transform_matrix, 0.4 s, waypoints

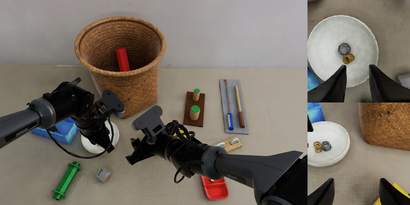R 364 14 100, 59 50 -63, 67 -74 4, 50. L 370 134 89, 22 -5 -97, -74 -66 -13, 25. Camera -15 -27 723, 63 1 -78, 2 -100 0
right matrix: 0.451 0.668 0.592 0.364 0.443 -0.743 0.501 0.014 0.775 0.037 -0.631 0.100; gripper: 0.050
left matrix: 0.636 -0.741 0.217 0.370 -0.750 -0.659 -0.052 0.134 0.181 -0.130 -0.975 0.089; gripper: 0.025

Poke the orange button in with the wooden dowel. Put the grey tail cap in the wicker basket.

right matrix: 0.682 0.404 0.610 0.430 0.304 -0.915 0.265 -0.102 0.665 0.004 -0.747 0.098; gripper: 0.038
left matrix: 0.012 -0.989 0.144 0.311 -0.998 -0.003 0.061 0.112 -0.060 -0.145 -0.988 0.074; gripper: 0.034
